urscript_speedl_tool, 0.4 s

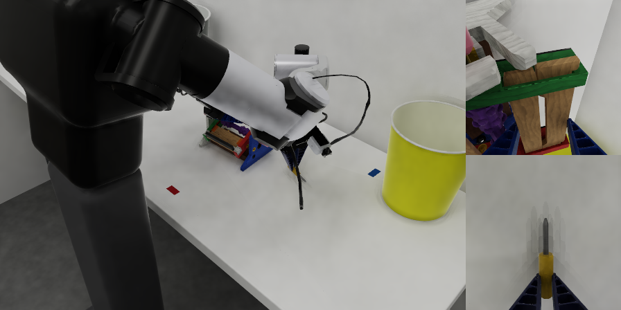R 155 786 942, 5 99 -10, -85 -1 -52, 12. L 23 721 1101, 66 72 21, 52 -64 57, 47. Camera 822, -1 62 78, 100 1 0

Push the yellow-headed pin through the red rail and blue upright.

speedl(in_tool([-0.051, -0.059, -0.016, 0.33, -0.13, -1.72]), a=5) # right
rq_move(255) # right
speedl(in_tool([0.000, 0.000, 0.000, 0.00, 0.00, 0.00]), a=5) # left
rq_move(173) # left
